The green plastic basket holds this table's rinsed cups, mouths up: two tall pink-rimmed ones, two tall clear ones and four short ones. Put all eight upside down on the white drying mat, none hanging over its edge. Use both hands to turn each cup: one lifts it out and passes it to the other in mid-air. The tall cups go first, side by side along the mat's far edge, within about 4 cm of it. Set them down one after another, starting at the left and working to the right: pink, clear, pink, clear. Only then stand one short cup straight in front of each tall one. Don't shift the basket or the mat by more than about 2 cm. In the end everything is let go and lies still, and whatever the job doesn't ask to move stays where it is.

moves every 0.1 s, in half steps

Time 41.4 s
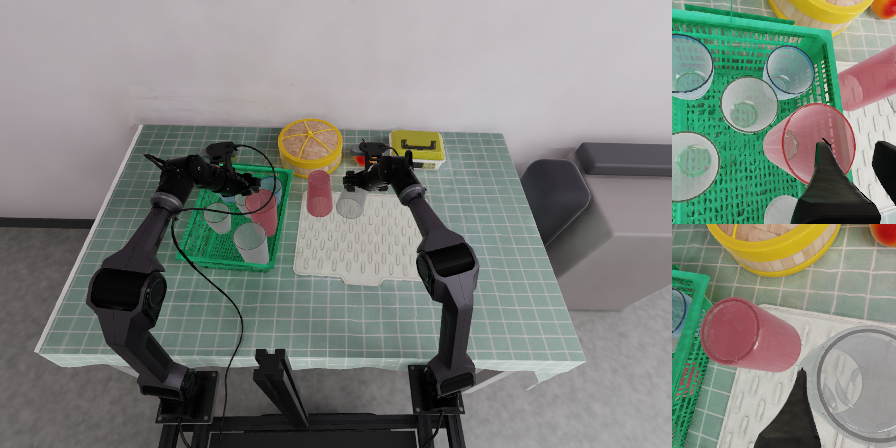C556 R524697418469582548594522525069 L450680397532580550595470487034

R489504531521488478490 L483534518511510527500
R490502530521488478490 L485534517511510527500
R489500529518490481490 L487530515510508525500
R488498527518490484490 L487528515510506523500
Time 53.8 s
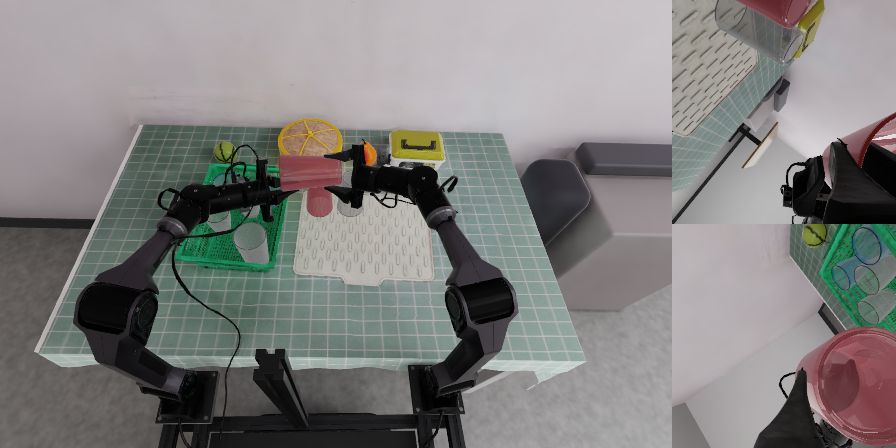C556 R500657392415531544503585447069 L482664387579533552493421561014

R492504509502500499485 L503488498
R493504508502500499485 L505488496
R493504508502500499485 L505488496
R493504508 L505488496500502497521
R491504507 L505488496500502497521
R491504507 L505488496500502497516
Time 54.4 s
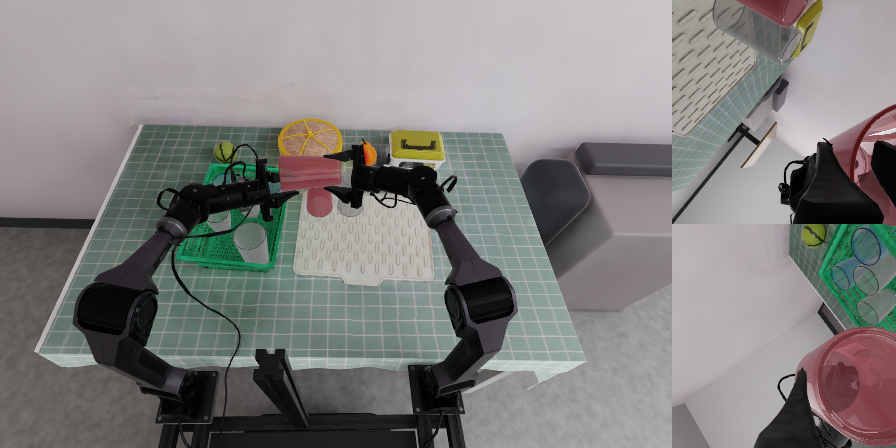C556 R500658392415531543504584446069 L482663387579532552492421560033

R492500506 L505492496
R494498505 L505494496
R494498505 L503496498
R492498506 L503496498
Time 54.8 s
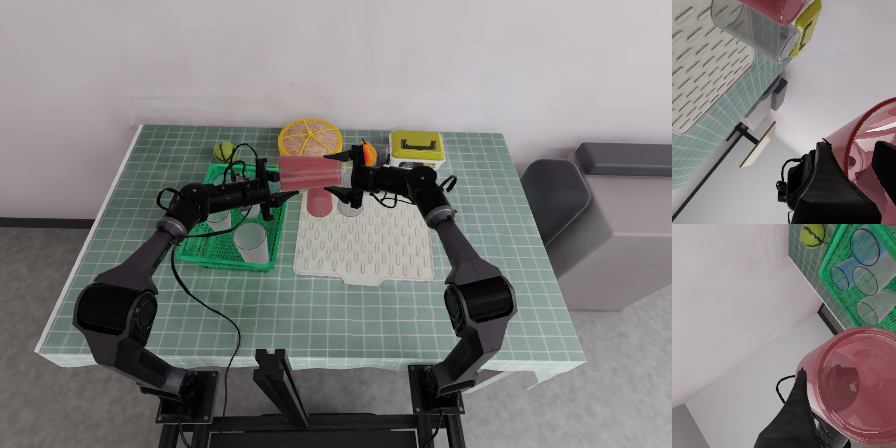C556 R500658392415531543504584446069 L482662387579532552492421560034

R498498504 L495496494
R504498505 L488496491
R518498507 L472494486
R530498510 L459496483
R541504511507498489490 L453504481503504508500
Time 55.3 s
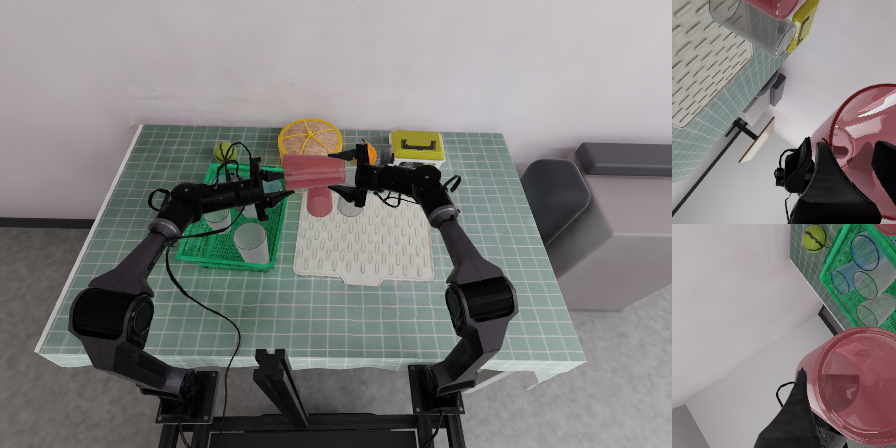C556 R503658393416531544503585447069 L479660385581530551492420560034

R545512509511494481490 L448510482508506517500
R549520508515488471490 L449518484511510527500
R551524511519484463490 L454526483514514535500
R555530516520484457490 L457528483516518541500
